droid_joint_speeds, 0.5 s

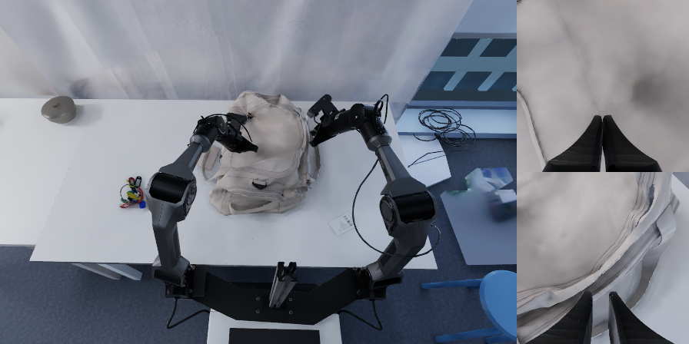R joints 13 103 -95 21 59 -43, 431 -132 225, 42 38 -83, 74 -67 6, 11. L joints -16 110 -88 -26 52 23, 428 107 125, 26 -38 -89, -45 -86 23, 0. Camera -148 43 945, 51 1 -86, 1 -100 -1

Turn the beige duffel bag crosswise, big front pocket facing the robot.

[-0.31, -0.17, 0.38, 0.23, 0.19, -0.63, 1.00, -0.26, 0.45, -0.86, 0.50, 0.20, -0.37, 1.00]
